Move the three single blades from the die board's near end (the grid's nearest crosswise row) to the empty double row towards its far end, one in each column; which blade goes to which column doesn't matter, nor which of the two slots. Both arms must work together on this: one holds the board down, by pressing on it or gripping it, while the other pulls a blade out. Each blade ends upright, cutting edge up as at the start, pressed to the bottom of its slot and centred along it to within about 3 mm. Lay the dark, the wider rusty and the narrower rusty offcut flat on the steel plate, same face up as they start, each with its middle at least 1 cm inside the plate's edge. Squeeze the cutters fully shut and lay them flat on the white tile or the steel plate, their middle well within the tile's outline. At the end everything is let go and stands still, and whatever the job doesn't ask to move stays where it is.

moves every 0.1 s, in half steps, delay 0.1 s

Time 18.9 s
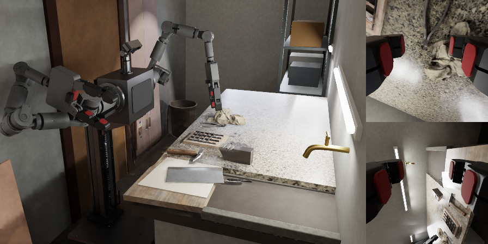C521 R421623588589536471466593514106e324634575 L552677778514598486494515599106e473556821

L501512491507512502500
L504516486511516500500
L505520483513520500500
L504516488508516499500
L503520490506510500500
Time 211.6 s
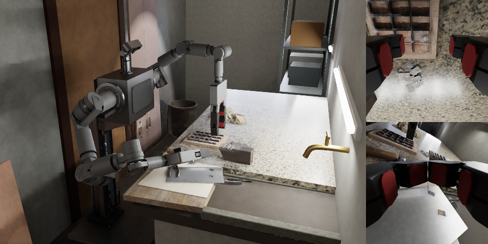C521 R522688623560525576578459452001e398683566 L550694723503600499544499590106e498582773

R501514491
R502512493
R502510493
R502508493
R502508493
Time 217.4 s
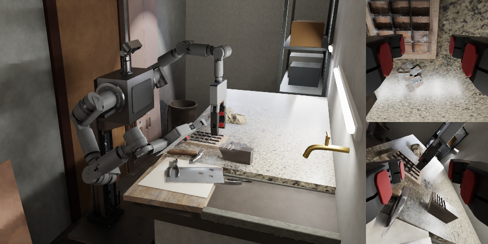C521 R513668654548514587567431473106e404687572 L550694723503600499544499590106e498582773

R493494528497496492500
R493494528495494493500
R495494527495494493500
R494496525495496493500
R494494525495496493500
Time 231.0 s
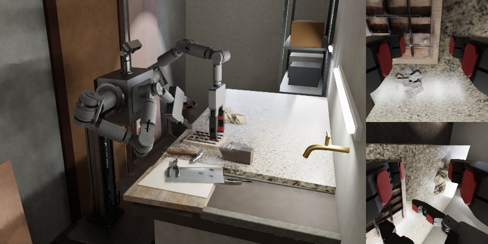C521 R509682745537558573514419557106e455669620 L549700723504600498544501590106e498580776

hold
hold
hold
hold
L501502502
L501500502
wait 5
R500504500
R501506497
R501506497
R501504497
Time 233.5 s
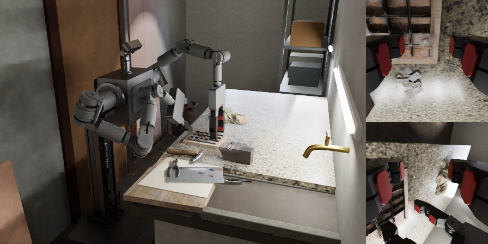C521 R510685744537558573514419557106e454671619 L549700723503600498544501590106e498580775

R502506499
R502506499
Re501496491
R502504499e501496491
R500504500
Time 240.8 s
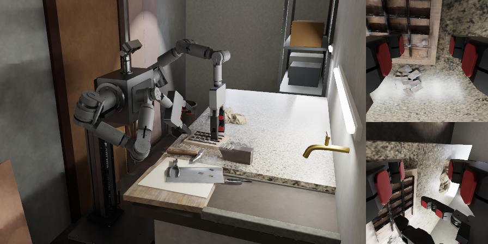C521 R507686735537558572514419557106e451674613 L550700723505600497542501591106e498580775

R499502496 L497504503
R499502496 L496502501
R498502494 L497502503
R498502494 L497502503
R499504496 L497504503
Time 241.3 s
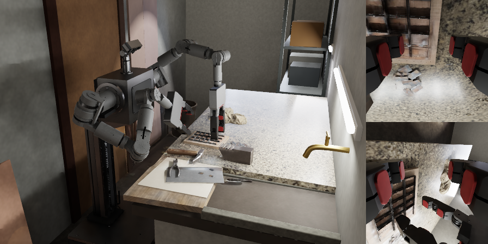C521 R507687734537558572514419557106e450674612 L550700723504600497542501591106e498580775

R499504496 L497504503
R499502496 L497502503
R499502498 L497502503
R500504500 L496502501
L496502501
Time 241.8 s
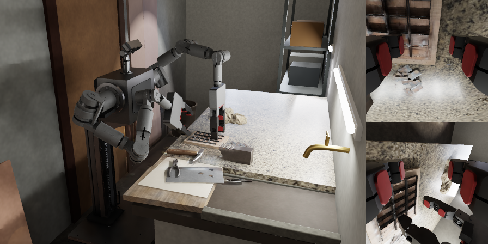C521 R506688733537558572515419557106e450675612 L550700723504600497542501591106e498580775

L497504503
L495504504
L497502503
L497502503
L497504503
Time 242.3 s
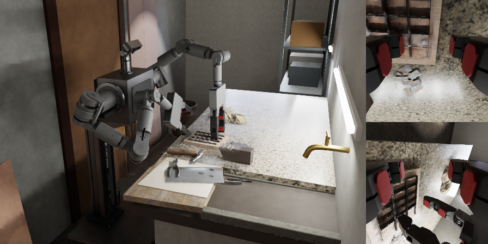C521 R506688733537558572514419557106e450675612 L550700723505600497542501591106e498580775

L497502503
L497502503
R505498509 L497504503
R510498516501502502500 L497502503
R510498518 L497502503
R510498516 L494504502
R507498514 L497504503
R507500513499502498500 L497502503
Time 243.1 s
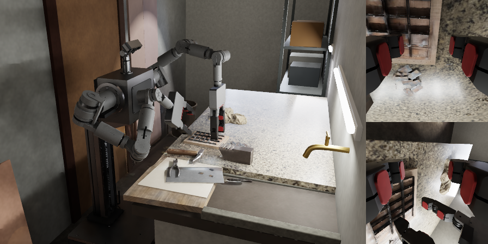C521 R508688737537558572515419557106e451674614 L550700723505600497542501591106e498580775

R506500511 L497502503
R508498510 L497502503
R506498511 L497504503
R505500509 L497504503
R505500507 L497502503
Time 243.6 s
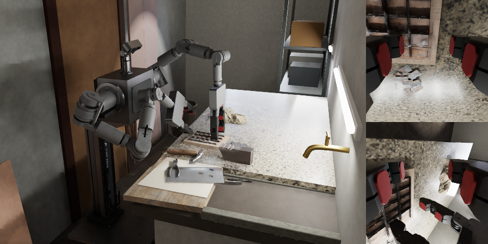C521 R510688739538558572515419557106e452674617 L550700723505600497542501591106e498580775

R505498507 L497502503
R505498507 L497502503
R502500506 L497502503
R502500506 L497504503
R504498505 L496504501
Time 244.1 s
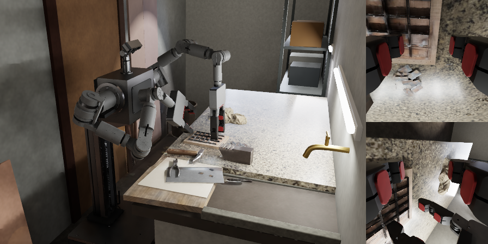C521 R511687741538558572515419557106e452673618 L550700723504600497542501591106e498580775

R503498503 L496502501
R503500503 L497502503
R502500506499502498500 L497502503
R502500506 L497502503
R503500503e506490494 L497504503
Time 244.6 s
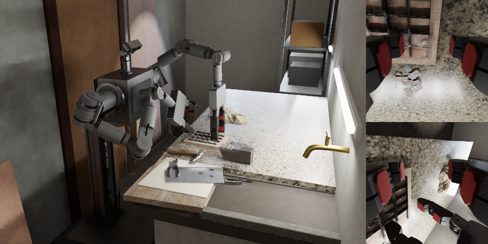C521 R512687742539558571515419557106e452672619 L550700723504600497542501591106e498580775

R503500503e506488492 L497504503
R503502501 L497502503
R501504502 L497502503
R499504503 L497502503
L497502503
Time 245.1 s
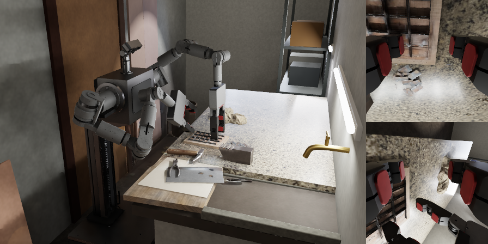C521 R512687743540557571515419557106e453671618 L550700723504600497542501591106e498580775

L494504502
L497504503
L497502503
L497502503
L497502503
L497502503
L497504503
R502500499 L497504503
R504500499 L497502503
R506500498 L496502501
R505500496 L496502501
R503500497 L497502503
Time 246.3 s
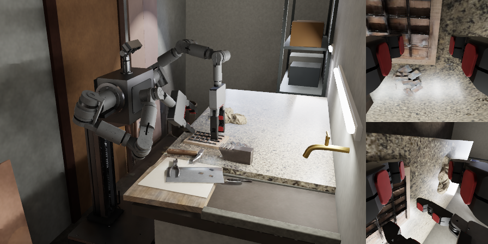C521 R513688743540558571515419557106e453671618 L550700723504600497542501591106e498580775

R504500499 L497504503
R506500498 L497504503
R506500498 L497502503
R506500498 L497502503
R504500499 L497502503
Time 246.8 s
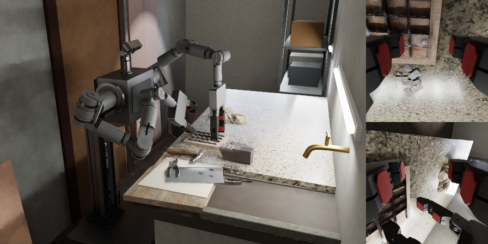C521 R514688742540558571515419557106e453671618 L550700723504600497542501591106e498580775

R505500496 L497502503
R505500496 L497504503
R506500498 L497504503
R500500500 L497502503
R500500500 L496502501
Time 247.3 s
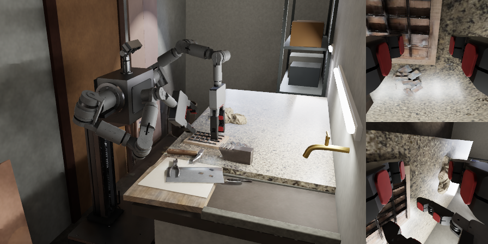C521 R514688742539558572516419556106e453671617 L550700723504600497542501591106e498580775

L496502501
L497502503
L497504503
R504500499 L497504503
R506500498 L497502503
R506500498 L497502503
R505500496 L497502503
R503500497 L497504503
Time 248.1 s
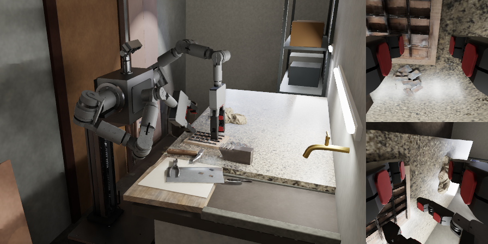C521 R514688742539558572516419556106e453671617 L550700723505600497542501591106e498580775

R505500496 L496504501
R508500497 L496502501
R508498497 L497502503
R505500496 L495502504
R503500497 L495504504
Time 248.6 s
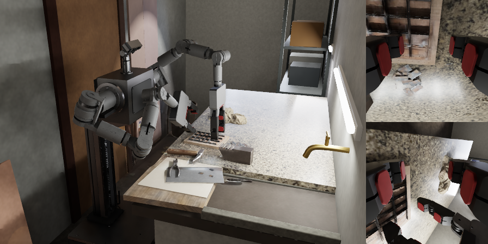C521 R515688742538558572517419556106e453671617 L551700723505600497542501591106e498580775

R504500499 L497504503
R504500499 L497502503
R503498497 L495502504
R503500497 L495504504
R504500499 L495504504
R504500499 L495502504
R507500495 L497502503
R511498494 L497502503
R507498495 L495502504
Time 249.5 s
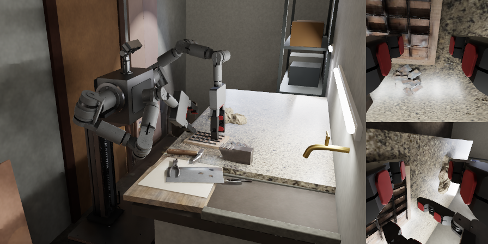C521 R515688742538558572517419556106e453671617 L551700723505600497542501591106e498580775

R505496496 L494504502
R506494498 L495504504
R508492497 L495502504
R506492498 L495502504
R505490496 L495502504
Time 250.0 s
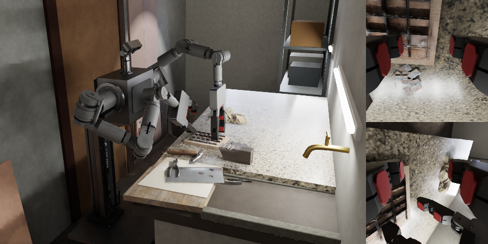C521 R516687742538558572518419556106e454670617 L551700722505600497541501591106e498580775

R505490496 L495502504
R504490499 L493504505
R492492503 L493504505
R484494508 L495502504
R478494510 L495502504
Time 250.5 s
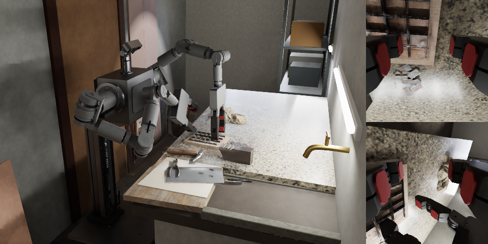C521 R515685742539558572516419557106e454668617 L551700723505600497542501591106e498580775

R482496509 L495502504
R488500496 L497502503
R490504484 L497502503
R491506482 L497504503
R492504484 L497504503
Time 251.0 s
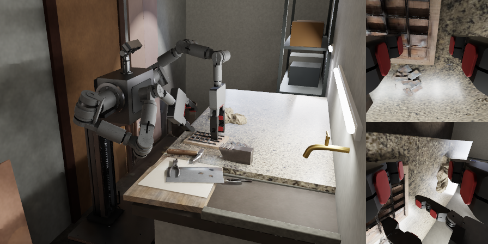C521 R512684740540558571514419557106e454669617 L550700723504600497542501591106e498580775

R491502486 L496502501
R491502486 L497502503
R493504487 L495502504
R494504489 L497502503
R495502491 L497504503
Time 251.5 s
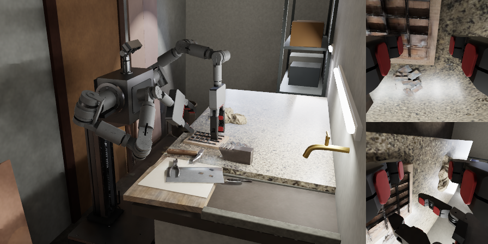C521 R511685737540558571515419557106e453671614 L550700723504600497542501591106e498580775

R495502491e495512504 L497502503
R495502493e493512505 L497502503
R495502493 L497504503
R496502495 L497502503
R498504494 L497502503
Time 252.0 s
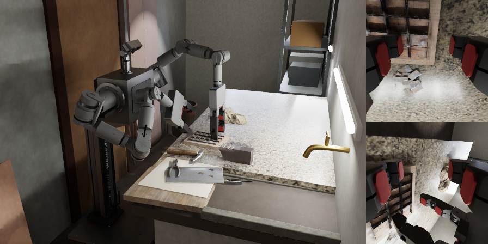C521 R509686735540558571515419557106e452673614 L550700723504600497542501591106e498580775

R499504496 L497502503
R497502497 L497502503
R497502497 L497504503
R499502496 L497504503
R499504496 L497502503
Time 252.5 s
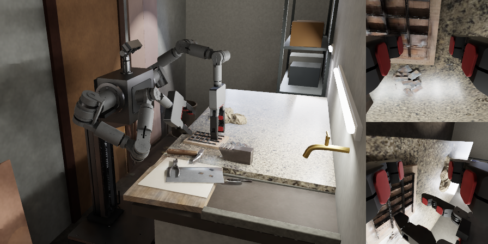C521 R509686734540558571515419557106e451674613 L550700723504600497542501591106e498580775

R497504497 L497502503
R497504497 L497502503
R497502497 L497502503
R499502496 L496504501
R499504498 L497504503
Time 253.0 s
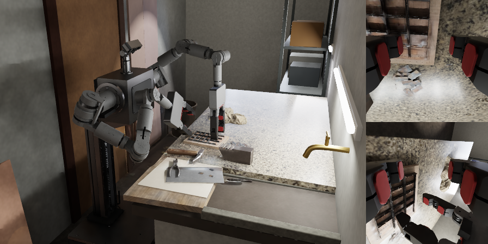C521 R508687733540558571515419557106e450674612 L550700723504600497542501591106e498580775

R499504498 L497502503
L497502503
L497502503
L497502503
L497502503
L497502503
L497502503
L497504503
L497504503
R502502499 L496502501
R504502499 L497502503
R504502499 L497502503
R504502499 L497502503
R506500498 L497502503
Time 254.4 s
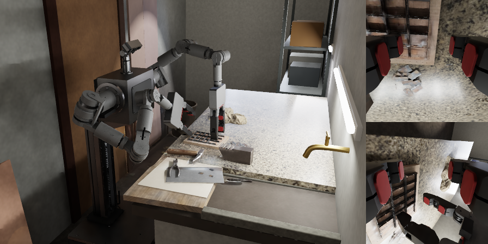C521 R509687732540558571515419557106e450675612 L550700723504600497542501591106e498580775

R506500498 L497504503
R504500499 L497504503
R504500499 L496502501
R506500498 L497502503
R506500498 L497502503
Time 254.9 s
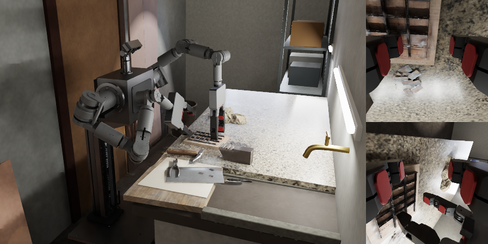C521 R510687732539557572516419556106e450675611 L550700723504600497542501591106e498580775

R500500500 L497502503
R500500500 L497502503
L497502503
L497502503
L496504501
R504500499 L497504503
R506500498 L497502503
R506500498 L497502503
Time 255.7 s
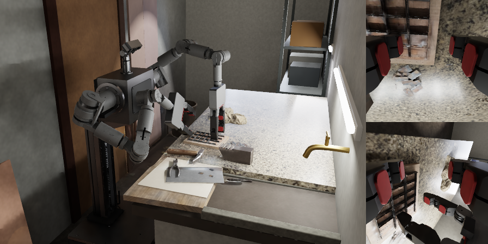C521 R510688732539557572516419556106e450675611 L550700723504600497542501591106e498580775

R505500496 L497502503
R505500496 L497502503
R506500498 L497504503
R506500498 L497502503
R507498495 L497502503
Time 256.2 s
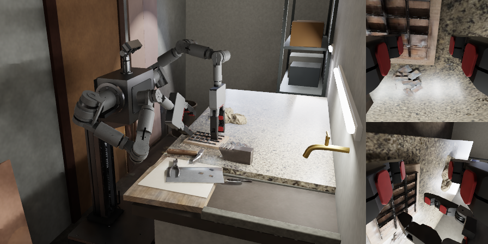C521 R510688732539558572517419556106e450675611 L550700723505600497542501591106e498580775

R505500496 L497504503
R504500499e498506507 L497502503
R504500499 L497502503
R506500498 L494504502
R506498498 L497502503
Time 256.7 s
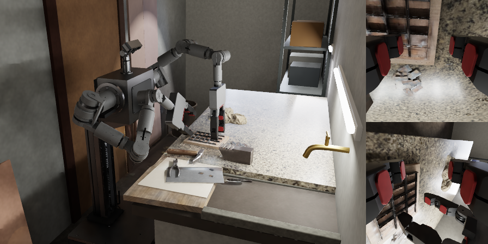C521 R510688732538558572517419556106e450675612 L551700723505600497542501591106e498580775

R503500497 L497502503
R503500497 L495502504
R504500499 L495502504
R508500497 L495504504
R511498494 L497502503
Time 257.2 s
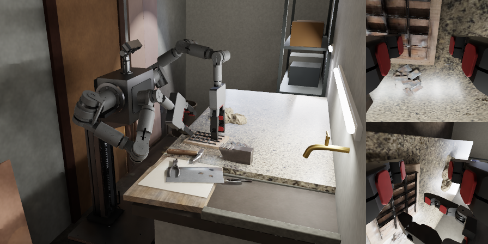C521 R510688732538558572517419556106e450675612 L551700723505600497542501591106e498580775

R509498495 L496502501
R507496495 L494504502
R506494498 L495502504
R506492498 L495502504
R505492496 L493504505
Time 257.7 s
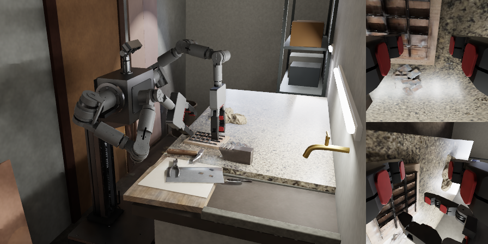C521 R511687732538558572517419556106e450674612 L551700723505600497541501591106e498580775

R505492496 L495502504
R506490498 L495502504
R506490498 L493504505
R494492502 L493502505
R482494509 L494502502
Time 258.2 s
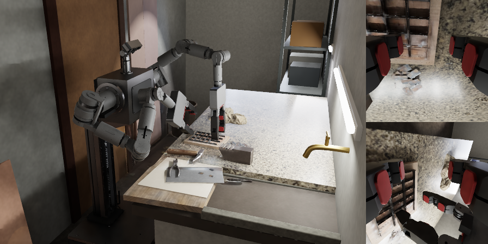C521 R511685732539558572517419556106e451673612 L551700723505600497541501591106e498580775

R478494510 L495504504
R482496509 L497502503
R488500496 L495502504
R490504484 L495504504
R491504482 L496502501
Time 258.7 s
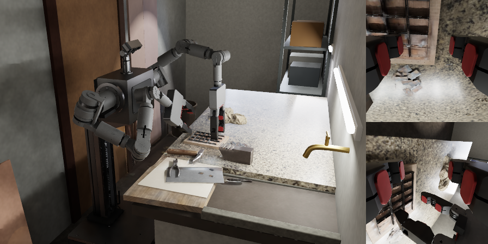C521 R508684732540558571515419557106e451673612 L550700723505600497542501591106e498580775

R490504484 L489510510
R491504486 L495504504
R493504487 L494504502
R493502487e492512503 L497502503
R494502489e493512505 L497502503
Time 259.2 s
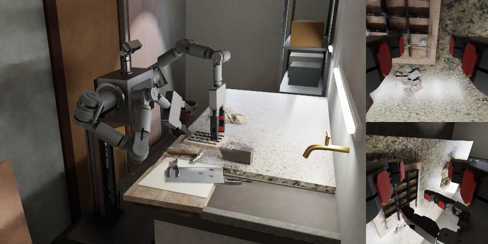C521 R507685727540558571515419557106e449675610 L550700723505600497542501591106e498580775

R495502491 L497504503
R495502493 L496504501
R495502493 L496502501
R495502493 L497502503
R497502492 L497502503
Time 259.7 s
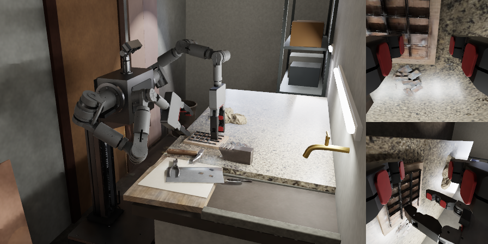C521 R505685725540558571515419557106e448677610 L550700723505600497542501591106e498580775

R498504494 L497502503
R497504497 L497504503
R497504497 L497504503
R499502496 L497502503
R499502496 L497502503
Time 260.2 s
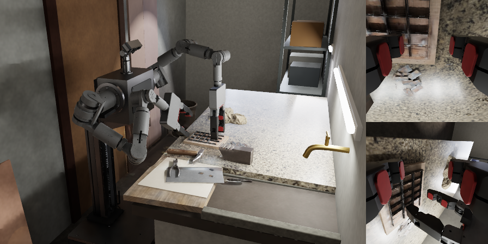C521 R505686724540558571515419557106e447678609 L550700723504600497542501591106e498580775

R499502496 L497502503
R497504497 L497502503
R497504497e494510506 L497504503
R499504496e494510506 L497504503
R499502496 L496502501
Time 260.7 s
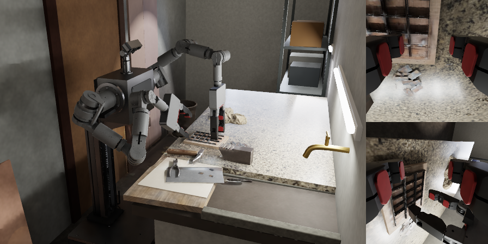C521 R504687723540558571515419557106e446679608 L550700723504600497542501591106e498580775

R499502498 L497502503
R498504501 L497504503
L497502503
L497502503
L497504503
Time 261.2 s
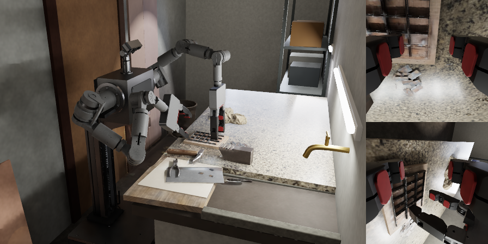C521 R504688723540558571515419557106e446680609 L550700723504600497542501591106e498580775

L497504503
L497502503
L497502503
L497504503
L497504503
R502500499 L496502501
R504502499 L496502501
R506502498 L497502503
R506500498 L497502503
R506500498 L497504503
R503500497 L497504503
R503500497 L497502503
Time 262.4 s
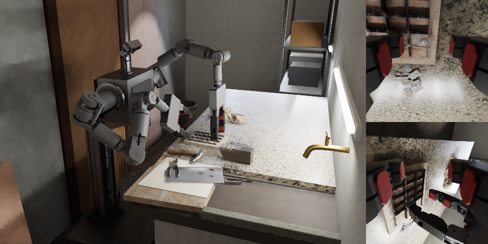C521 R505688723540558571515419557106e445680608 L550700723504600497542501591106e498580775

R506500498 L497502503
R506502498 L497504503
R500500500 L497504503
R500500500 L497502503
L496502501
L496502501
R504500499 L497502503
R504500499 L497504503
R504500499 L497504503
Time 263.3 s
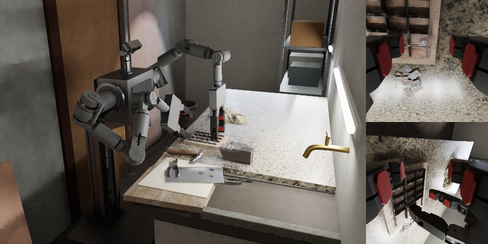C521 R505688722539558572516419556106e445680608 L550700723504600497542501591106e498580775

R506500498 L497502503
R506500498 L497502503
R505500496 L497504503
R507500495 L497502503
R508500497 L497502503
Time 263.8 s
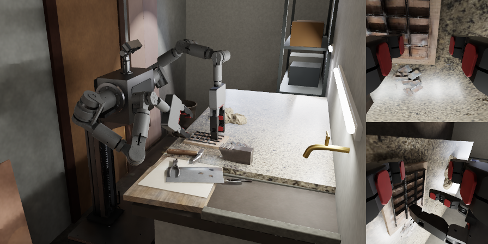C521 R505688722539558572516419556106e446680608 L550700723505600497542501591106e498580775

R504500499 L497504503
R503498497 L494504502
R503500497 L494502502
L497502503
L497502503
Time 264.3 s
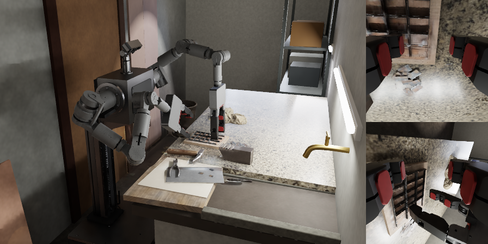C521 R506688722539558572516419556106e446679608 L551700723505600497542501591106e498580775

R504500499 L497502503
R504500499 L495504504
R503500497 L495504504
R503500497 L496502501
R508500497 L497502503
R511498496 L495502504
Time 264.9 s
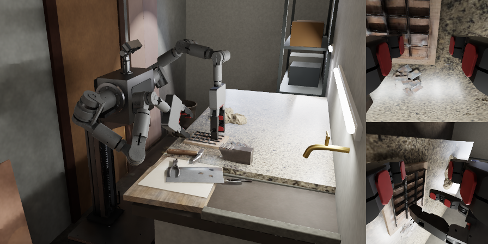C521 R506688722539558572516419556106e446679608 L551700723505600497542500591106e498580775

R509496495 L495504504
R505496496 L497504503
R506494498 L496502501
R506492498 L494502502
R505492496 L495502504
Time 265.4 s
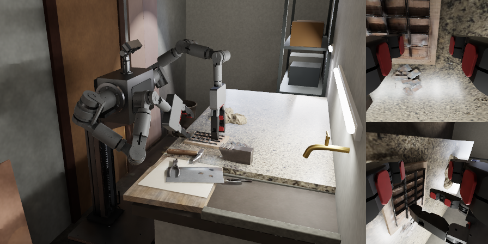C521 R506687722538558572517419556106e446678608 L551700723505600497542501591106e498580775

R505492496 L495504504
R504492499 L495504504
R504492499 L495502504
R500494500 L495502504
R496496501 L495504504
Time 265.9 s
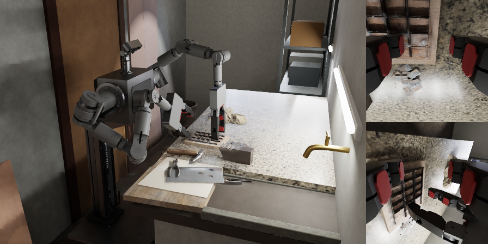C521 R507685722539558572516419557106e447677608 L551700723505600497542501591106e498580775

R496498501 L494504502
R496498501 L494502502
R494498502e500504511 L495502504
R494500502e500506511 L495502504
R497498503 L495502504
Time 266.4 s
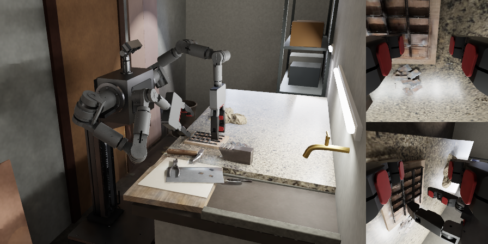C521 R506685722540558571515419557106e448677609 L551700723505600497542501591106e498580775

R497498503 L495504504
R494500502 L495504504
R494500502 L494502502
R496498501 L495502504
R496500501 L495502504
